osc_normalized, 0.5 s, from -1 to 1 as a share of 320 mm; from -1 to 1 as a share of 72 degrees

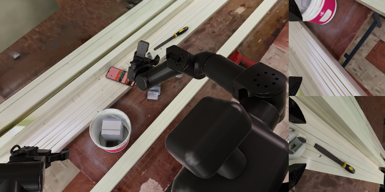R 552 -433 78, 25 -80 -54, -95 -30 0, 82. L 489 245 231, 25 -34 -91, 79 61 0, 105. Camera 86 177 1140, 28 -33 -90, -77 -64 0

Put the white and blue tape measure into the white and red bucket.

[0.000, 0.001, -0.026, 0.000, 0.000, 0.000, -0.57, 0.000, 0.000, 0.000, 0.000, 0.000, 0.000, -1.00]
